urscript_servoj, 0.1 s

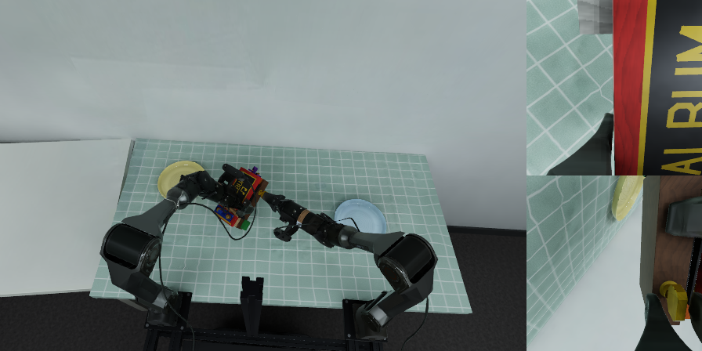R joints 40 94 -37 -18 -38 -108, 305 16 172, 58 76 -30, -17 47 87, 26. L joints -18 90 -55 -36 43 39, 304 104 134, 20 -49 -85, -62 -74 27, 87. Camera -141 30 1025, 53 1 -85, 6 -100 3
servoj([0.7049, 1.6490, -0.6373, -0.3144, -0.6638, -1.8899]) # right
rq_move(189) # right
servoj([-0.3137, 1.5724, -0.9667, -0.6353, 0.7512, 0.6826]) # left
rq_move(33) # left

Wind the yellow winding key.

servoj([0.7146, 1.6626, -0.6625, -0.2963, -0.6650, -1.8995]) # right
rq_move(187) # right
rq_move(66) # left
